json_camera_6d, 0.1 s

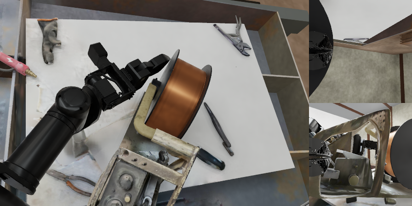R 7 285 635, -69 -71 17, -22 43 88, 0. L 39 -133 824, 67 -43 60, 39 -48 -79, 0. Camera 850, 26 -38 -89
{"right": {"position": [0.007, 0.285, 0.635], "rotation": [0.693, -0.565, 0.448, -0.220, 0.426, 0.877], "gripper": 0.000}, "left": {"position": [0.039, -0.133, 0.824], "rotation": [-0.629, -0.762, 0.156, 0.388, -0.482, -0.785], "gripper": 0.000}}

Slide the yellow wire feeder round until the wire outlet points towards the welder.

{"right": {"position": [0.008, 0.286, 0.635], "rotation": [0.692, -0.565, 0.448, -0.220, 0.426, 0.878], "gripper": 0.000}, "left": {"position": [0.035, -0.134, 0.823], "rotation": [-0.634, -0.758, 0.151, 0.390, -0.483, -0.784], "gripper": 0.000}}
